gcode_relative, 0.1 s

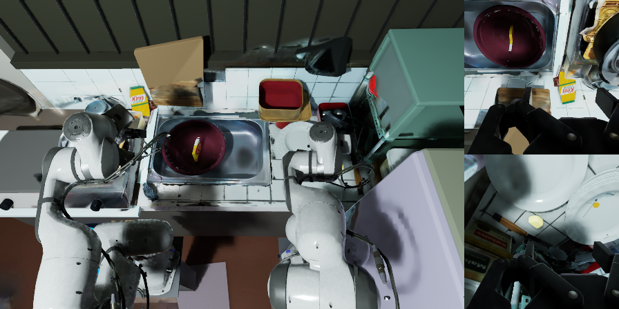R 346 -380 357, 26 -32 -91, 77 64 -1, 82. L 348 359 512, 49 2 -87, 1 100 2, 89. Camera -194 -25 1369, 48 2 -88, 1 -100 -1

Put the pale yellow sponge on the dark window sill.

T1 G91 G1 X6.1 Y-10.7 Z-18.0 A-0.9 B-0.3 C-5.3 S80.9
